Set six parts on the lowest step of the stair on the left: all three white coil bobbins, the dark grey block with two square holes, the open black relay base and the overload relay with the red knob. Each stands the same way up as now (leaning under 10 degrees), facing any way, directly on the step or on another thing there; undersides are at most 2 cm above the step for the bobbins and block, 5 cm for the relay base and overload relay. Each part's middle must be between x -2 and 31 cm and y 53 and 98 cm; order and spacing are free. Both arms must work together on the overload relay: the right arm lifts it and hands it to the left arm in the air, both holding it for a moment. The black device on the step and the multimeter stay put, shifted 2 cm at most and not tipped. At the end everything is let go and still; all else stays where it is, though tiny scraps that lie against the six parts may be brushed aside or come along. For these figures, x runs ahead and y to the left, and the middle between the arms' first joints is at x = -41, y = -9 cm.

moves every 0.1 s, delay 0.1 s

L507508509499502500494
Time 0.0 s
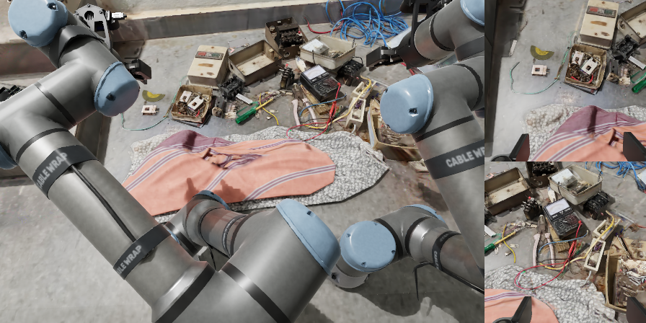C560 R586628387499585552600500502087 L425633382501588548600496504088

L513516519497505500494
L525530537494509500494
L536543551492513501490
L545553564490516501500
L551560572489518502500
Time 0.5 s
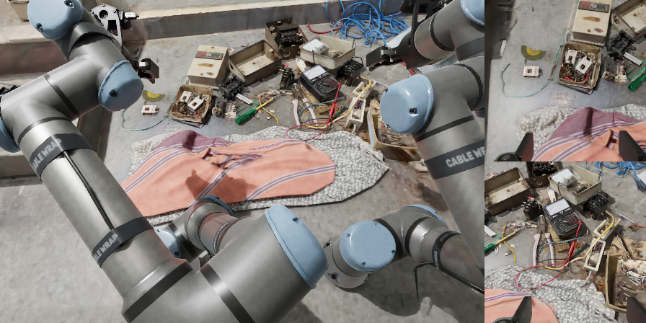C560 R586628387499585552600500502087 L430639390504590544600496498081

L555565576488520502500
L557566579488520503500
L558567580488521504500
L559568580488521504500
L559568581489521505500
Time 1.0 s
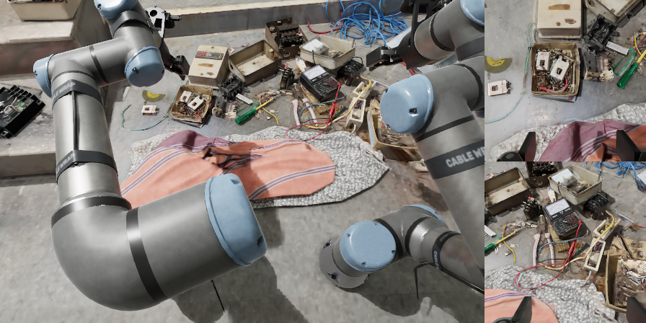C560 R586628387499585552600500502087 L445657412510594531598497478077

L559568581489521505500
L559568581489521506500
L558569581489521506500
L558569581489521507500
L558569580490521507500
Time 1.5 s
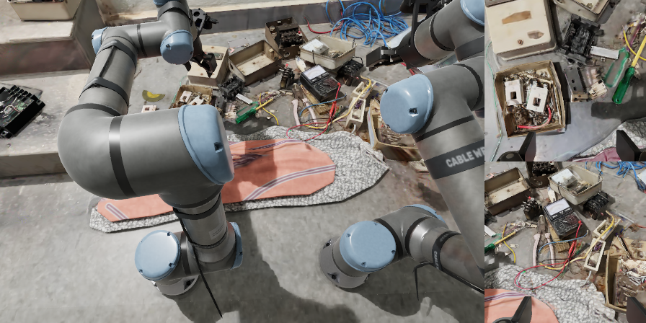C560 R586628387499585552600500502087 L462677437510598517591498458077

L558569580490521507500
L558569580490521508500
L556571578490521508500
L554573576491521509500
L545573562493516507500
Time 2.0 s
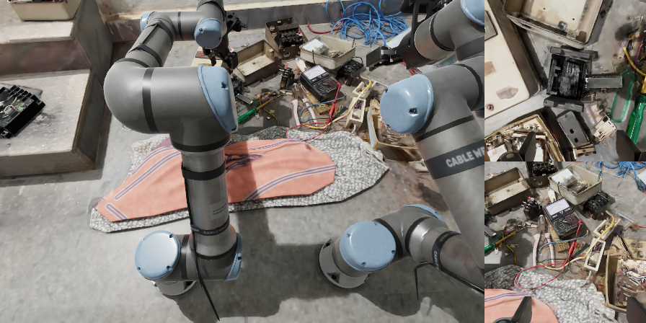C560 R586628387499585552600500502087 L480699464504600504578499437077

L535572548495511505500
L524555531497507502500
L514538518499504501500
L508522509
L504512505
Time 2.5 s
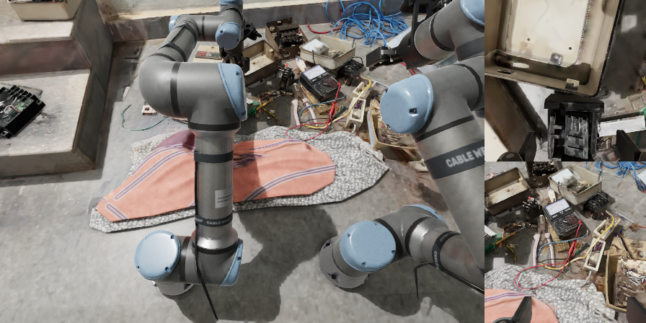C560 R586628387499585552600500502087 L488715475501600500572499430077

L502506502
L501503501
L501502501
hold
hold
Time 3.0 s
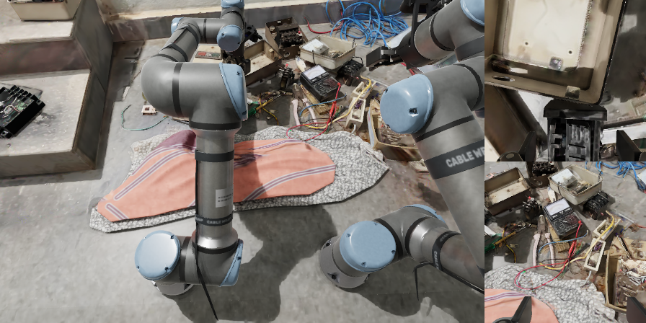C560 R586628387499585552600500502087 L489718476501600500571500430077

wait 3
L498509497
L497519494
L497526494
L497531494
L497530496
L498529498
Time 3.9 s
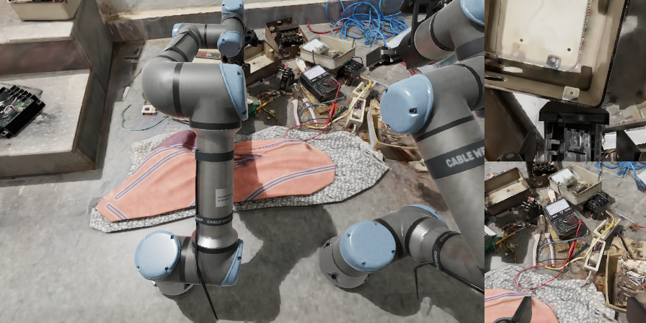C560 R586628387499585552600500502087 L488723475501600500571500430077

L498524499
L498519499
L499513499
L499509499
L499505499499500500460
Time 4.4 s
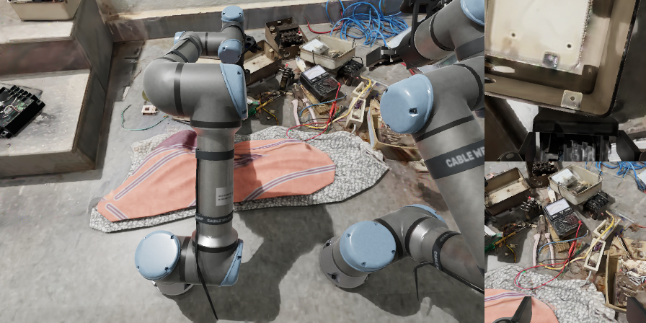C560 R586628387499585552600500502087 L488729475501600500571500430077

L499503499499500500460
L499502499499500500460
hold
L499501500500500500460
L499501500500500500460
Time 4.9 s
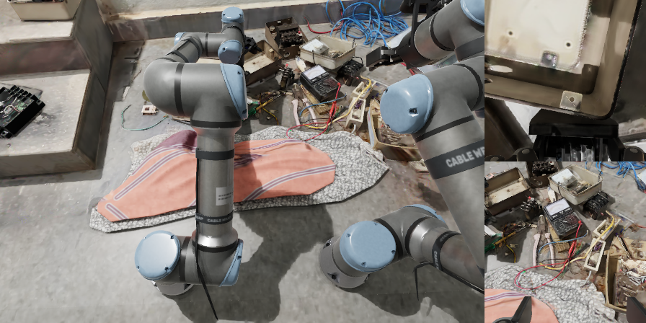C560 R586628387499585552600500502087 L488730475501600500571499430060

L499500500500500500460
L499500500500500500460
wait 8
L500487500
L500474500
L500455500
L501437501
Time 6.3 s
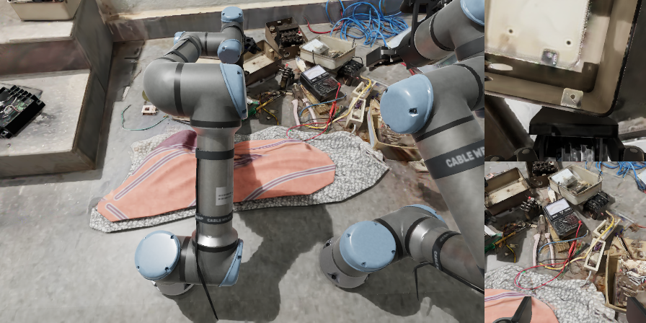C560 R586628387499585552600500502087 L488729474501600499571499430060

L501426501
L501420500501501500490
L495411499501504500490
L488403497501507500490
L465410493501510500490
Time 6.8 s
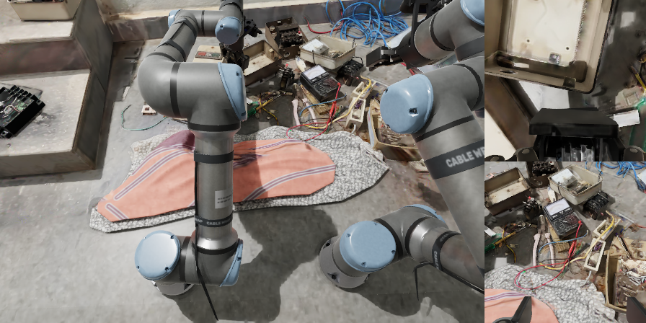C560 R586628387499585552600500502087 L488708475501600499570499429060

L444418488501512500490
L423436484501513500490
L408451481501514500490
L399463478500514500490
L394471477500514500490
